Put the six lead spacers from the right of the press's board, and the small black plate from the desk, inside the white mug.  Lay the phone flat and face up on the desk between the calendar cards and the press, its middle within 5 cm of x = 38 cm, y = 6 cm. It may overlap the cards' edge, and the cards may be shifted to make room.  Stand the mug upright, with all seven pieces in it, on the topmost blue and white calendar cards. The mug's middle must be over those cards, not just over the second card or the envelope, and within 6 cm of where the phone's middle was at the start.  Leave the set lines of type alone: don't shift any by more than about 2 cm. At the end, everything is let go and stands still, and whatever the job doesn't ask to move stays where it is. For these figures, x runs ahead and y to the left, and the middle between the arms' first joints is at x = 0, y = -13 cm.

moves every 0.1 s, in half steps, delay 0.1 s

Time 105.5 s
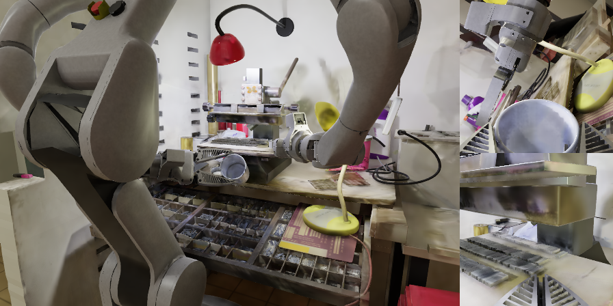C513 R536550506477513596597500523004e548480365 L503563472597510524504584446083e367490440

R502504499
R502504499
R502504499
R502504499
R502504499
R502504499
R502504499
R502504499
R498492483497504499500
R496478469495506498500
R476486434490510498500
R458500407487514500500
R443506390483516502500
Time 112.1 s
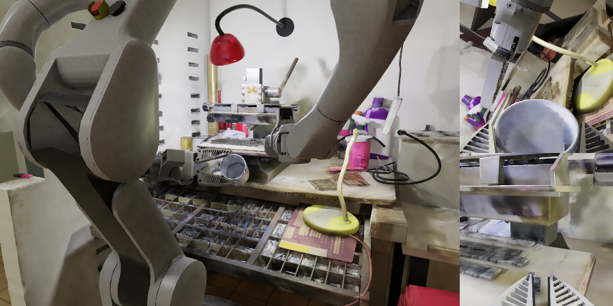C513 R538548497505517598600501495013e540474354 L503563472597510524504584446083e367490440

R493508517
R495514503
R498516501
R498512501
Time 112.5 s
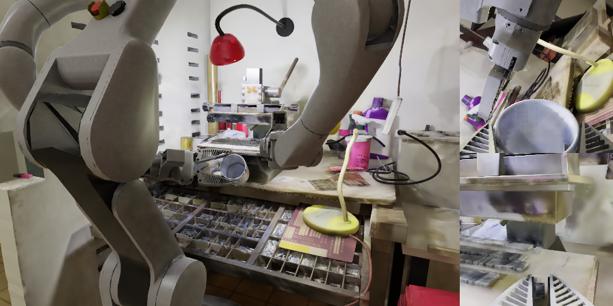C513 R537550500509514599600500491013e534480356 L503563472597510524504584446083e367490440

R498508501
R498506505
R498506510
R499506507497498499495
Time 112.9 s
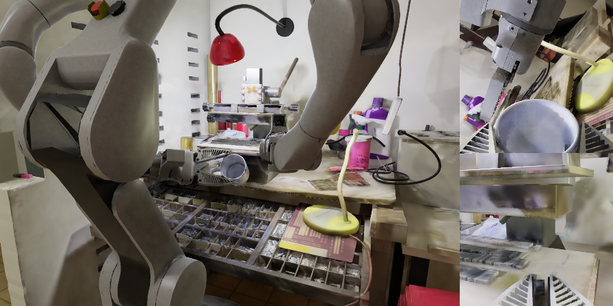C513 R537550501509513599600500491013e533482357 L503563472597510524504584446083e367490440

R499506503497498499495
R499506498499498498495
R499506498500500500495
R499506498498500501495
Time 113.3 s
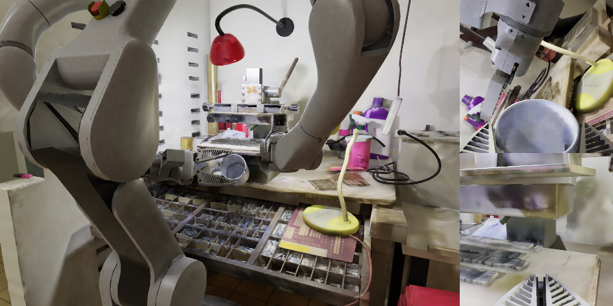C513 R537550502508513599600501492005e534482358 L503563472597510524504584446083e367490440

R497506499497500499495
R499504498497500499495
R501504497499500498506
R501504497
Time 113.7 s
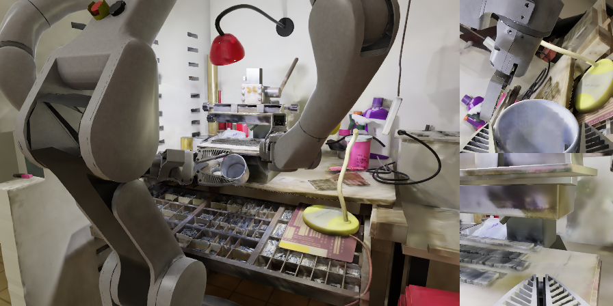C513 R537550502508514599600501491005e534482358 L503563472597510524504584446083e367490440

R501504497
R502504499
R502504499
R502504499
R502504499
R502504499
R502504499
R502504499
R502504499
R502504499
R502504499
R495492485497500499500
R488480470496498500500
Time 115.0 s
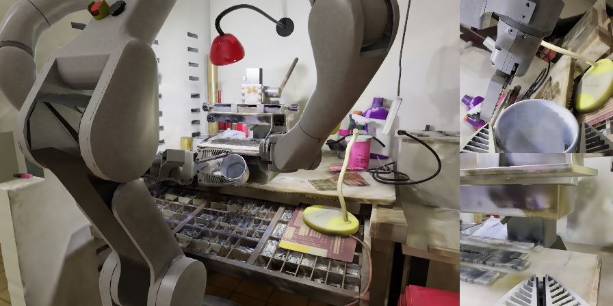C513 R537550501508514599600500492005e534481357 L503563472597510524504584446083e367490440

R465486439489496501500
R447502412485496501500
R437506400481496503500
R441500400481496503500
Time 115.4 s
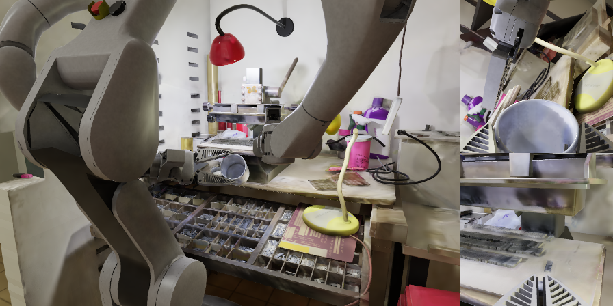C513 R530549488506522597600500494005e536470350 L503563472597510524504584446083e367490440

R438500402482496500500
R434504403482496500500
R429522421483498502500
R425538439486500503500
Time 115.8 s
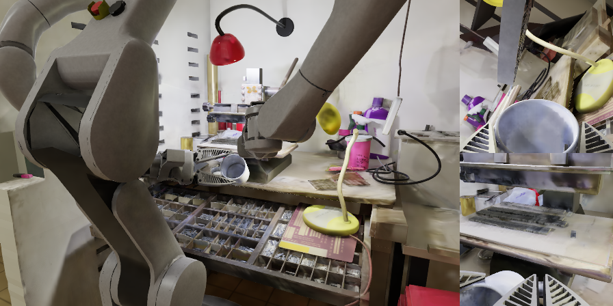C513 R517551469504534594600500496005e536458343 L503563472597510524504584446083e367490440

R429550470489502501500
R440558496493504499500
R469544536
R490528561
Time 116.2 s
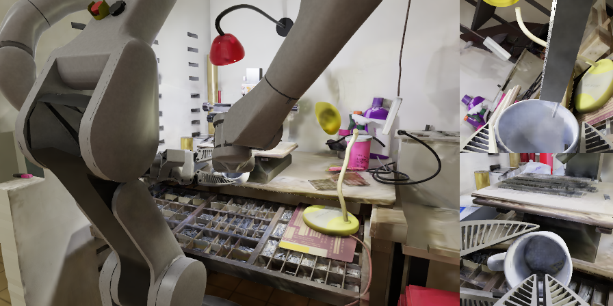C513 R502561463503541591600500496005e527460341 L503563472597510524504584446083e367490440

R503520570
R507522568
R508512543
R504500518
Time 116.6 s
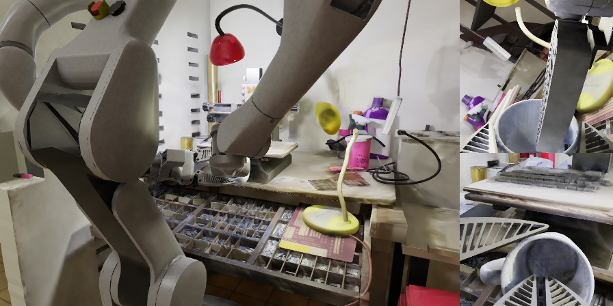C513 R501567474504541591600500496005e522469344 L503563472597510524504584446083e367490440

R502498504
R502498504
R502496504
R502496504
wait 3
R501500502498500501514
R500500500498500501507
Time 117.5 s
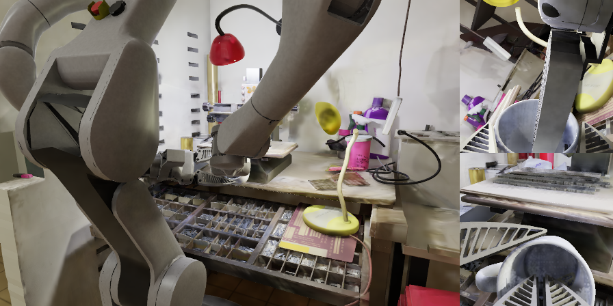C513 R502567476504541591600500495007e522470345 L503563472597510524504584446083e367490440

hold
hold
hold
hold
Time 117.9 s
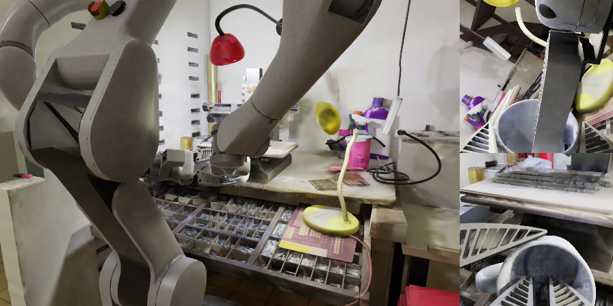C513 R502567476504541591600500495012e522469345 L503563472597510524504584446083e367490440

hold
R501486470
R499472440
R507454434503500501500
R520442441
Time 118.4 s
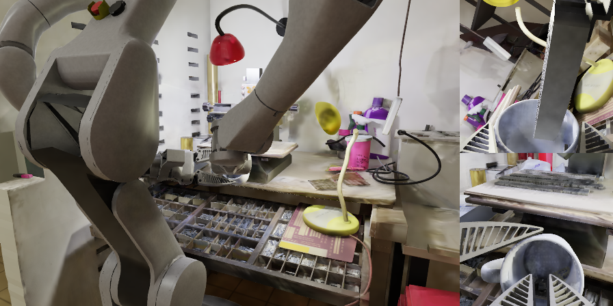C513 R503563469505541591600500495012e525464343 L503563472597510524504584446083e367490440

R546434475504498500500
R563430506507496501500
R572444538511504499500
R572462556512508501500
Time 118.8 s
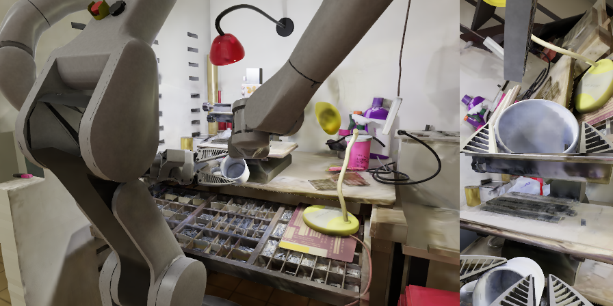C513 R514550467505537593600500495012e535455342 L503563472597510524504584446083e367490440

R572482573513514500500
R564490584516518496500
R561502586514520497500
R562504588515520499500
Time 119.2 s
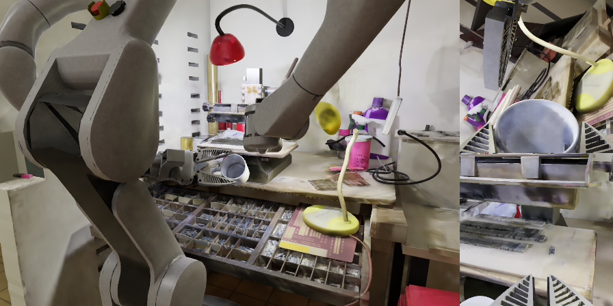C513 R528547481515528595599500485012e535462345 L503563472597510524504584446083e367490440

R529506555511512499500
R498508523504504500500
R487506506
R495502503
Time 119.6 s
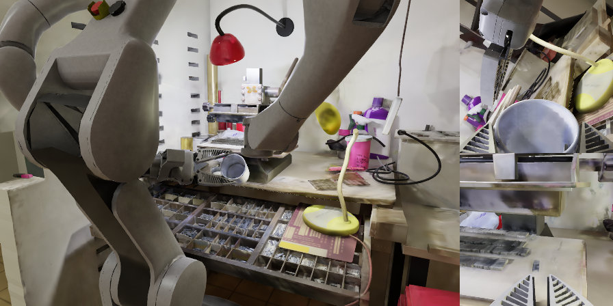C513 R533548489521523595598500478012e529472348 L503563472597510524504584446083e367490440

R496502500
R496502500
R496500500
R494500501
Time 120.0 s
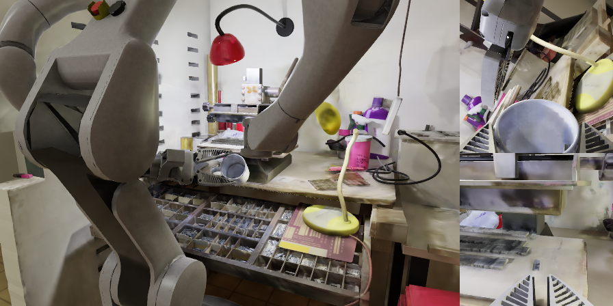C513 R532548489521523595598500478012e528472348 L503563472597510524504584446083e367490440

R496500502
hold
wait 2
R504498522504502498500
R511494544506504499500
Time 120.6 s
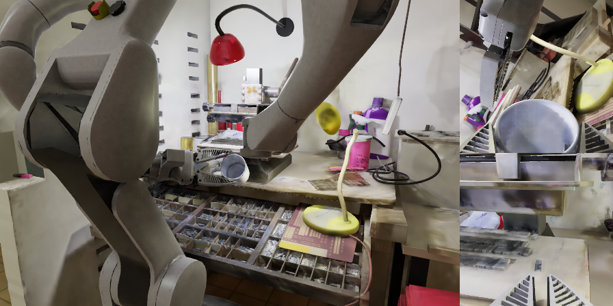C513 R532548490521522595598500478012e528473349 L503563472597510524504584446083e367490440

R514494555508504498500
R514498555508504498500
R513500558508504498500
R513498558510504497500
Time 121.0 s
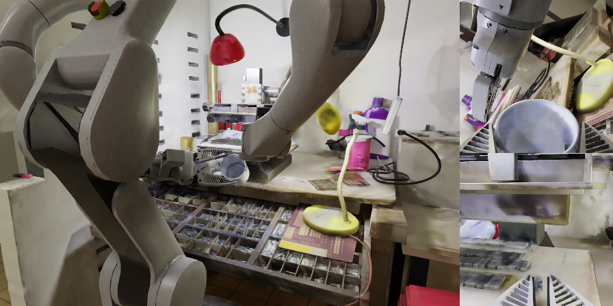C513 R534548500524518596597500476012e525480353 L503563472597510524504584446083e367490440

R509500536505502497500
R503500514
R498506501
R498512501
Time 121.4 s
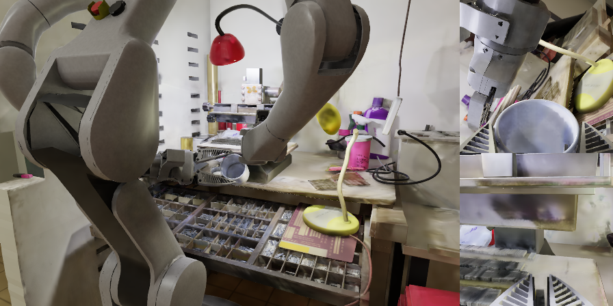C513 R535549506525515596597500475012e523486358 L503563472597510524504584446083e367490440

R501510502
R501508502
R500506500
R500506500
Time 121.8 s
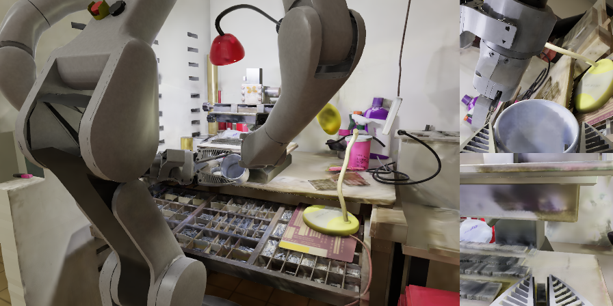C513 R535550506525514596597500475012e522487359 L503563472597510524504584446083e367490440

R502506499500500500495
R501506497500500500495
R503506496498502501495
R504506498498502501495
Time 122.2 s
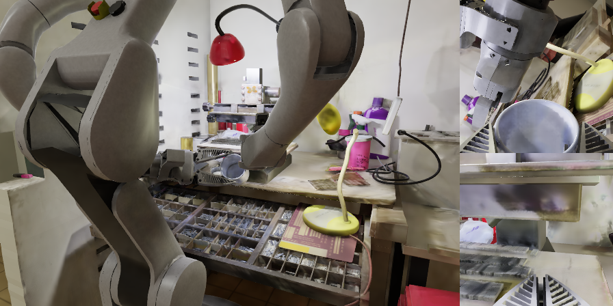C513 R534550506524513596597500475004e522487359 L503563472597510524504584446083e367490440

R504504498
R503504496
R503504496
R503504496498502501506
R503504496
R504504498
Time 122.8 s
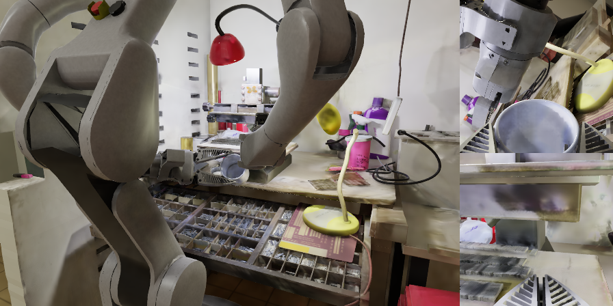C513 R534550506525514596597500475004e522487359 L503563472597510524504584446083e367490440

R502504499
R502504499
R502504499
R502504499
R502504499
R502504499
R502504499
R502504499
R502504499
R502504499
R494492483498498501500
R487478469496496500500
R463484436491490500500
R446498409487484502500
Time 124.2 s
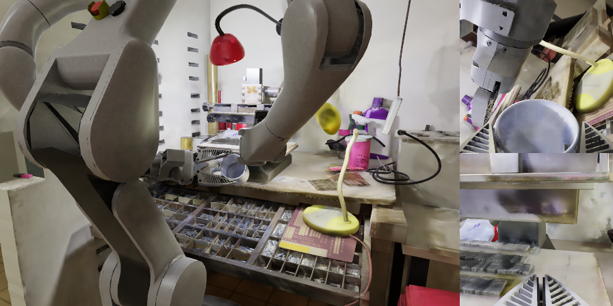C513 R532549501523517596597500476004e524482355 L503563472597510524504584446083e367490440

R440500393485482501500
R445490393485482501500
R442492393484480504500
R440494393484480504500
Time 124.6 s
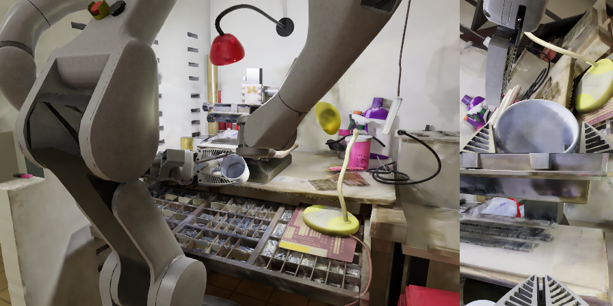C513 R522550481513528595599499487004e530466346 L503563472597510524504584446083e367490440

R433512410486486503500
R426528427487490502500
R429546461490496503500
R434556488494500501500
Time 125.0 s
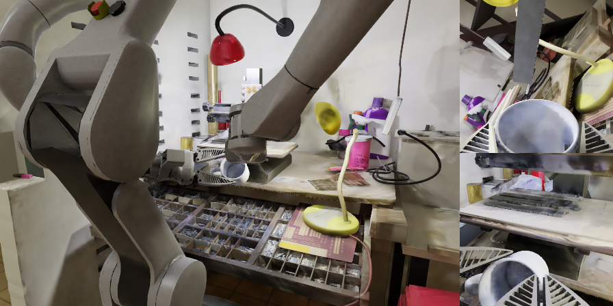C513 R509555463504539592600500496004e533457342 L503563472597510524504584446083e367490440

R461542533
R486528563502502499500
R499520574
R501518573
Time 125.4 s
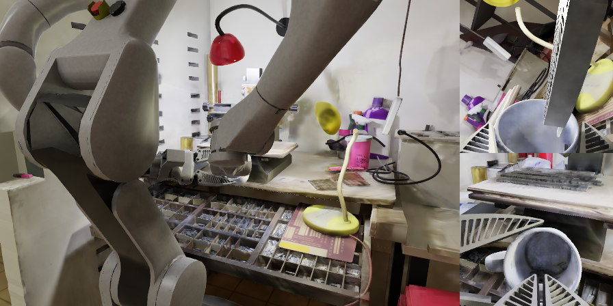C513 R502565468504542591600500495004e524464343 L503563472597510524504584446083e367490440

R503506547
R502494521
R497494508
R496494506
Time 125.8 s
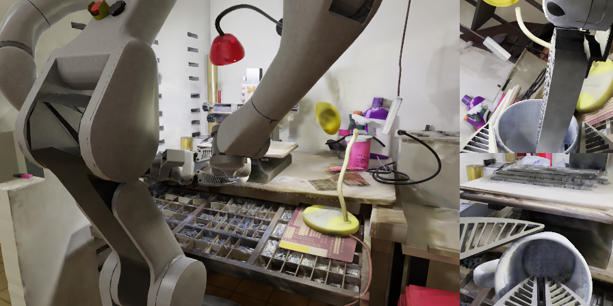C513 R502567475505541591600500495004e522470345 L503563472597510524504584446083e367490440

R496492506
R498492505
R498494505
R499496503
R499496503
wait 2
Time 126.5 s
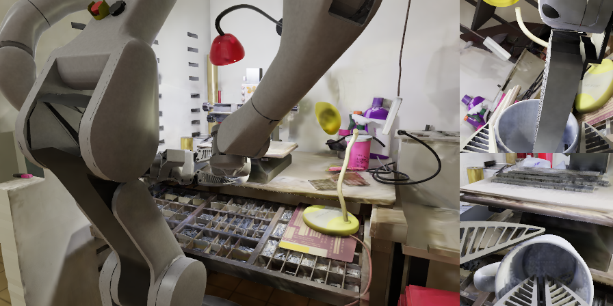C513 R502567476505541591600500495004e522470345 L503563472597510524504584446083e367490440

R498498501500500500514
R498498501500500500507
hold
hold
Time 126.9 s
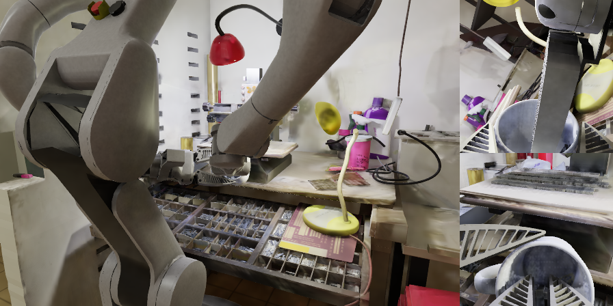C513 R502566476505541591600500495012e522470345 L503563472597510524504584446083e367490440

hold
hold
hold
R500490473
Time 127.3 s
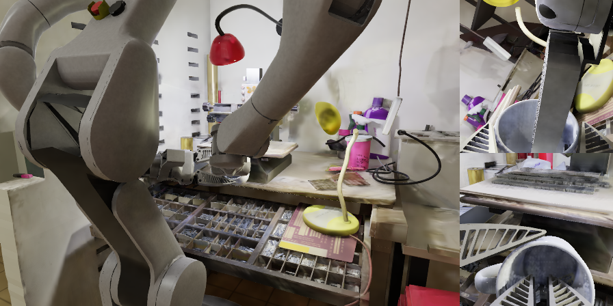C513 R502566476505541591600500495011e522469345 L503563472597510524504584446083e367490440

R498478447
R501470435498498501500
R503470434497496499500
R507468438493488499518 L469496527490488498490
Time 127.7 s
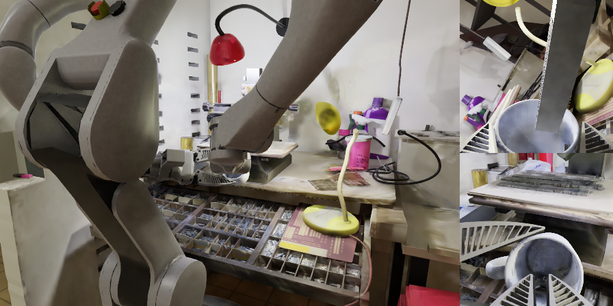C513 R501562466504541591600500496011e527462342 L503563472597510524504584446083e366489439

R514466442487480500518 L437490554479476495490
R522460445484474499530 L428488545473472495490
R523460444482472500523 L432488529473474495490
R514470466487482502511 L432490525473472495490
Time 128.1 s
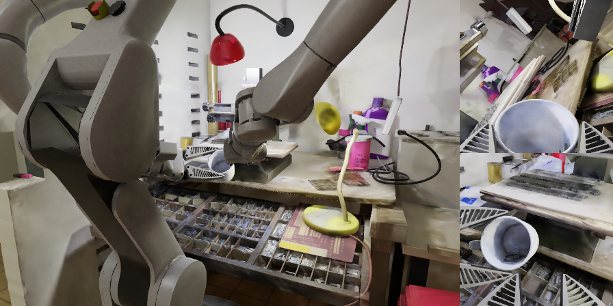C513 R508554457494548587600498508043e544447344 L491561482592512538517576437083e363485435

R496482484492490506500e530456516 L431490528472472494490
R502492495e479476479 L431486528474472493490
R501504484 L433484531476472492490
R504504496 L433482536475472490490
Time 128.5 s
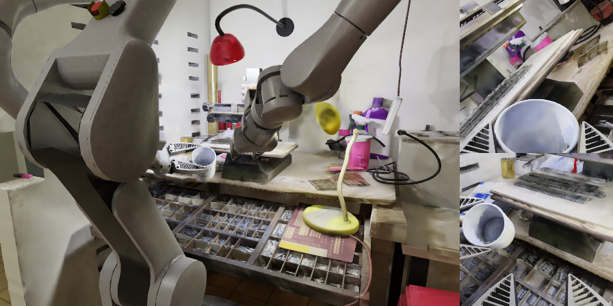C513 R509551454487552585599500515048e554437349 L476559490582516554534562429083e360477427

R504500503e467498474 L430480539477472489490
R504500503e458496470 L429480542479472488490
R510500502 L430480544478472487490
L433482549478472487490
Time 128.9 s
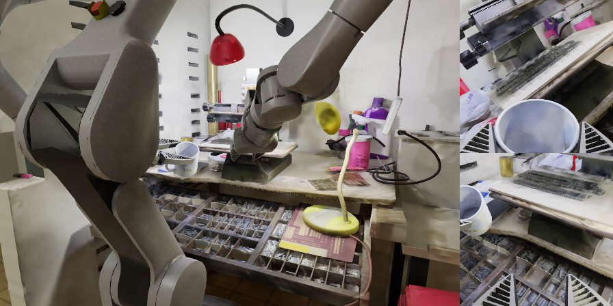C513 R509551454487552584599500514048e550437345 L461555500571520568554546430083e358470422

L436484550479472486490
Re471498481 L442490563479472488490
Re470498479 L447494573479472488490
L461496584479474488490
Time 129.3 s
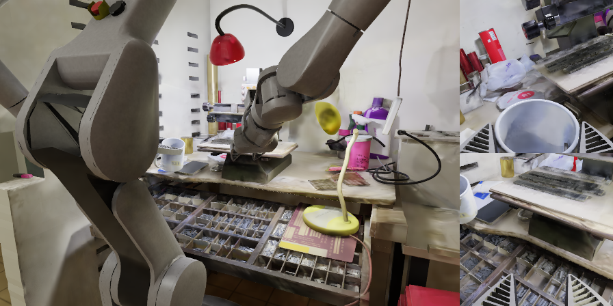C513 R509551454487552584599500515048e548436344 L448553513557526578572529437083e357466419

L473502589479476490490
L478500596481476489490
L480500599483476488490
L483500600484478490490
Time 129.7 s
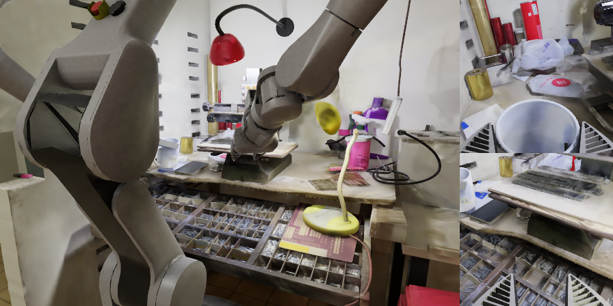C513 R510551454487552584599500514048e547436343 L441554531544534583585514449083e357467419

L484498602482478491490
L487500596484480490490
Re490500494 L492504587488484490490
Re490500494 L496512564495492494490
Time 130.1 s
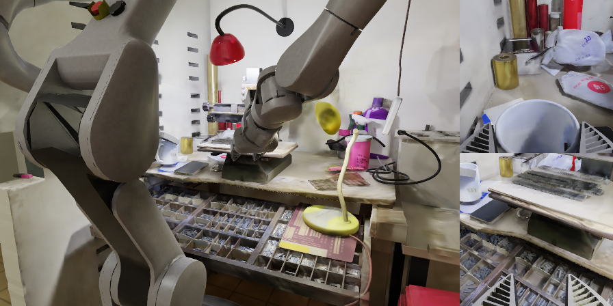C513 R509551454487552584599500515048e546436343 L437556550533543584593502462082e360473422

L503516546
L502518521
L502512508
L502506504
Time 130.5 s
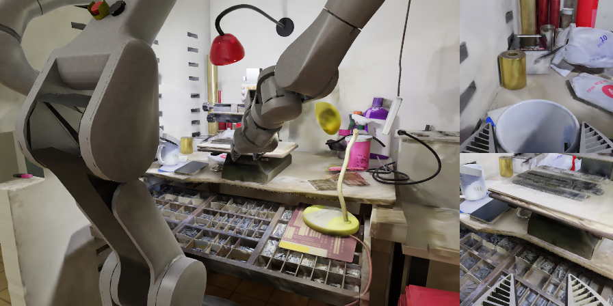C513 R510551454487552584599500514048e545436342 L436559558532543584594500465082e362479426

L503506501
L502504499
L504504498
L504504498498500501528
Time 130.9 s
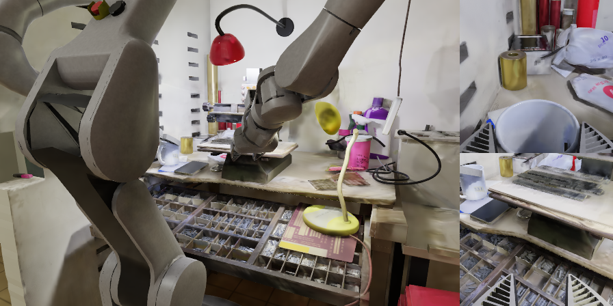C513 R509551454487552584599500515048e545436342 L436559558532543585594500465082e363480427

L504504498498500501528
L501504497500500500525
L502500499500500500505
hold
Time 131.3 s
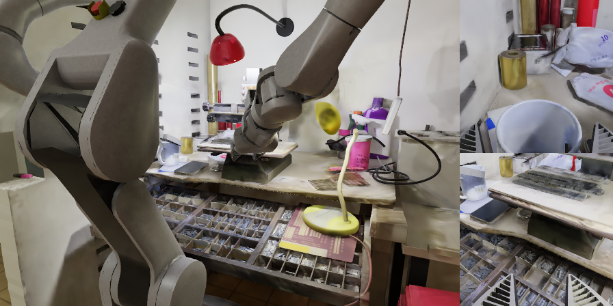C513 R509551454487552584599500515048e545436342 L437559558532543585594500465108e363480427

hold
hold
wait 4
L492486488491498504500
L485470474483496506500
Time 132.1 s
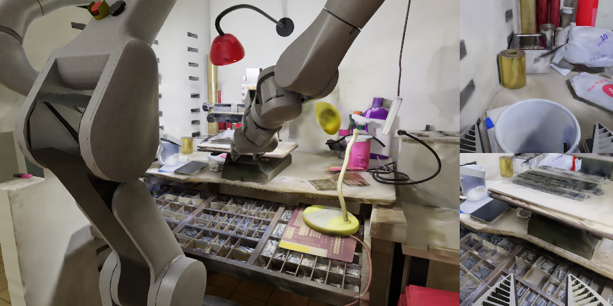C513 R509551454487552584599500515048e545436342 L437559558531544584594500465108e362479426

L482468464473496509500
L484478459468496512500
L488476462466496512500
L490474467466496512500
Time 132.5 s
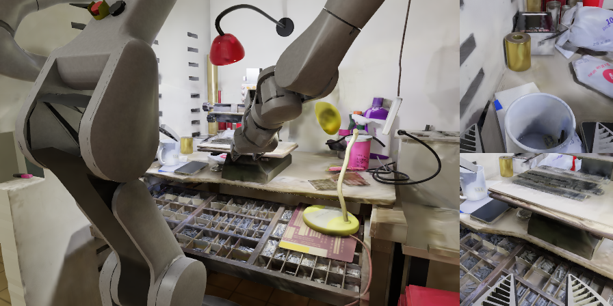C513 R509551454487552584599500515048e545436342 L433554551525562574595499469108e361476424

L493470472468498512500
L495468476469496509500
L504466500482498504500
L515464526e495534579
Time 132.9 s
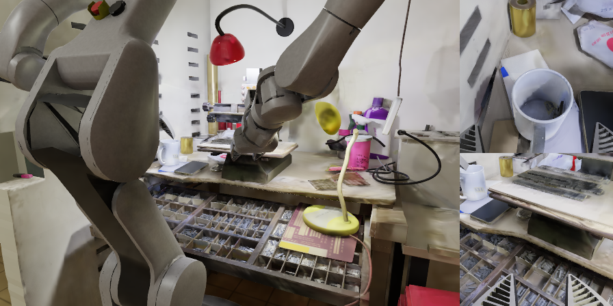C513 R509551454487552584599500515048e545436342 L432549544518579558596499471108e369487429

L503480528e481510552
L493494517
L496500504
hold
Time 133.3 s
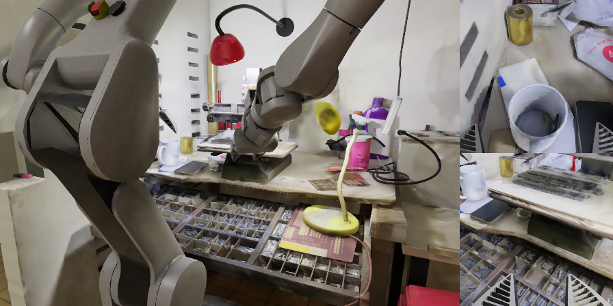C513 R509551454487552584599500515048e545436342 L433545548518579558596499471108e369491438

hold
hold
hold
hold
hold
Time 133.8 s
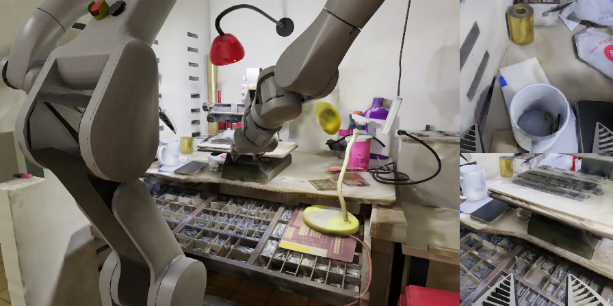C513 R509551454487552584599500515048e545436342 L433546548518579558596500471108e368491438

hold
hold
hold
hold
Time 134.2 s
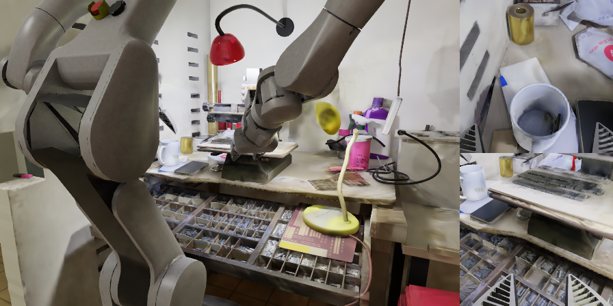C513 R509551454487552584599500515048e545436342 L432546548518579558596500471108e368491438

hold
hold
hold
hold
